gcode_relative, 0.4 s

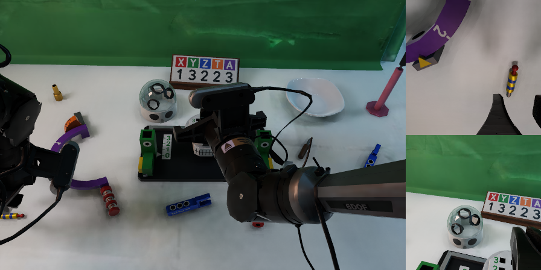R 445 16 141, 95 28 -17, 28 -96 -1, 6. L 300 331 53, -1 34 -94, -100 -5 0, 30. Camera 17 30 537, 67 -1 -75, 1 -100 3

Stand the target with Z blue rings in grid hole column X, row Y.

T1 G91 G1 X22.9 Y-18.5 Z36.1 A9.0 B0.3 C0.0 S0.5
T2 G91 G1 X-4.5 Y11.0 Z-31.1 A0.0 B0.4 C0.5 S29.3
